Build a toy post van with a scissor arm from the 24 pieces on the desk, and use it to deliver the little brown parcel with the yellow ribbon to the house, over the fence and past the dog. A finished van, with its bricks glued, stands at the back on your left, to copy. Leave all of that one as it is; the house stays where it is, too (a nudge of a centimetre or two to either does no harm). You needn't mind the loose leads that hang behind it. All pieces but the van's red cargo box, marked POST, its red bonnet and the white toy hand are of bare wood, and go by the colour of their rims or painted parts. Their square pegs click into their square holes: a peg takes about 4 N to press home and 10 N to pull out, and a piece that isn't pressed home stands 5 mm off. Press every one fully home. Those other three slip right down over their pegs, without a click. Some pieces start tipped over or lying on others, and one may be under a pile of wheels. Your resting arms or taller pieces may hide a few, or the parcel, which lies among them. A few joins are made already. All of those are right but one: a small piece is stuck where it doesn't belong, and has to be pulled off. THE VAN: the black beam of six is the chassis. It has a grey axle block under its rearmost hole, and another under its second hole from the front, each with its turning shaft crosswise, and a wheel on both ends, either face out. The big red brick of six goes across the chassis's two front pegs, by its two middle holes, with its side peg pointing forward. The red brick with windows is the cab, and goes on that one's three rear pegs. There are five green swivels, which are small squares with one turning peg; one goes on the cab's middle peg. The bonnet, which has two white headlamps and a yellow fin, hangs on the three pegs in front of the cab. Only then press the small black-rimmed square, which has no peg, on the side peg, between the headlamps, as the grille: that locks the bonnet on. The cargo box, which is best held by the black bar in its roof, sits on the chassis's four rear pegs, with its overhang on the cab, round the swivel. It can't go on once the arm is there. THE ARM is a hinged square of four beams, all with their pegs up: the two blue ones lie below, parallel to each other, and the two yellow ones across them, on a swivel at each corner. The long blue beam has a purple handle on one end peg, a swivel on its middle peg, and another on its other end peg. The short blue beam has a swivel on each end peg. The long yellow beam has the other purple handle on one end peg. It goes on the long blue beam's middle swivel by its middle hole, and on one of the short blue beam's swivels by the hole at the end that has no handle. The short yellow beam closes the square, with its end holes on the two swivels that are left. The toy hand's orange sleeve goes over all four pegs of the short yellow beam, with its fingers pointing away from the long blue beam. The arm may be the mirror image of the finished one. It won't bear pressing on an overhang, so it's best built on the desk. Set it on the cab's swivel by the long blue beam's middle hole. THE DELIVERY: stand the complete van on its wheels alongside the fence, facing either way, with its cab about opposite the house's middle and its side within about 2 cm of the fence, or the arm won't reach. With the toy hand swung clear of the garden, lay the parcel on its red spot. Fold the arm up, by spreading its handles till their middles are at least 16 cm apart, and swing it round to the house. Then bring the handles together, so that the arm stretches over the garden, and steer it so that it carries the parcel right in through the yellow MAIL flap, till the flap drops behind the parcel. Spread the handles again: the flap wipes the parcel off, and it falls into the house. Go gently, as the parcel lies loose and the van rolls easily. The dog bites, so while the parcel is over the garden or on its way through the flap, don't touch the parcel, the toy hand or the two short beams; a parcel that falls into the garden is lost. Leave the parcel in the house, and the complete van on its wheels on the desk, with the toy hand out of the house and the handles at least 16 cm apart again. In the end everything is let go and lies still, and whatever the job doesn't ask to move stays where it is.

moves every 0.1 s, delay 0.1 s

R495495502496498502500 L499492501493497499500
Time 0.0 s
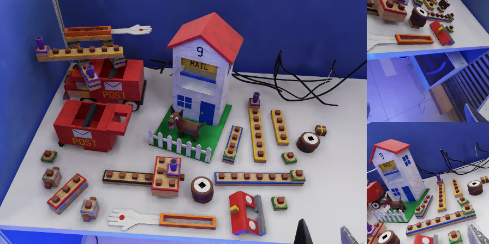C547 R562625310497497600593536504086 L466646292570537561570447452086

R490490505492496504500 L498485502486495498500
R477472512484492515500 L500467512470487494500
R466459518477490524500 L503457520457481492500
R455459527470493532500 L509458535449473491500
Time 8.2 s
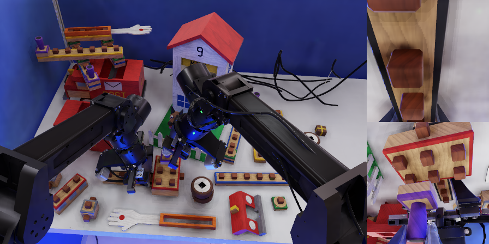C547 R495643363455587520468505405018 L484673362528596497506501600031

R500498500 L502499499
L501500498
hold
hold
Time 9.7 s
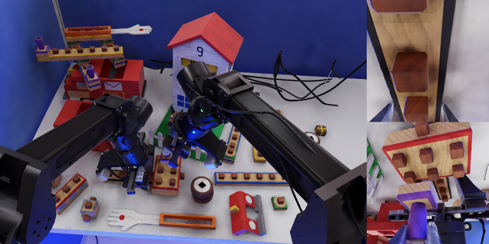C547 R495642363455587520468505405018 L484674362527596496509501600044

R502494500 L498491501
R504488501 L496484501
R522494504499498500490 L493475501
R539504507499497500490 L491468501501501500500
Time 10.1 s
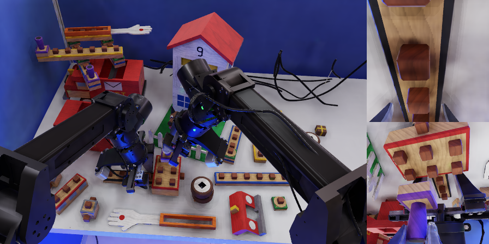C547 R496641363455587519469504405018 L484671362527596496509502600044

R558515506498496500490 L480467503508515500500
R563517503500495501490 L470471503514529500500
R556517497501494503490 L459477502521543501500
R549517495502495504490 L453481503526552502500
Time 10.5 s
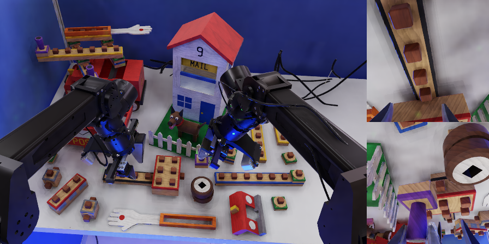C547 R518649364456589513471500404018 L475661362527596499530493595044

R528512496503496504490 L452484500528557505500
R513508499503497503490 L454486497529558507500
R500501501503497502490 L454490491529558511500
R499496501503498502490 L456492488529558512500
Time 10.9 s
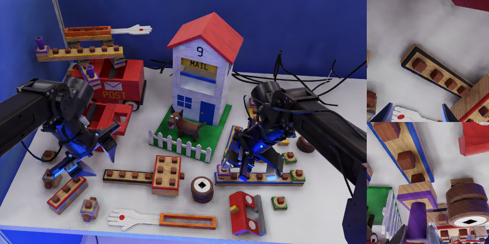C547 R529655362453588512474499403018 L457656358526596510582472550044

R499495501 L458495485529557515500
R499495501 L459497483528557517500
R499494501 L465500484525551518500
R499494501 L471503486522545517500
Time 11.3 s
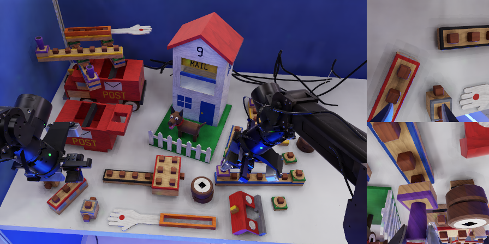C547 R529656362453587512475500403018 L441656349523595523596482478044

R499496501 L483507495515530512500
R500498501 L493508503510517507500
L498504506506507503500
L499501505503502502500
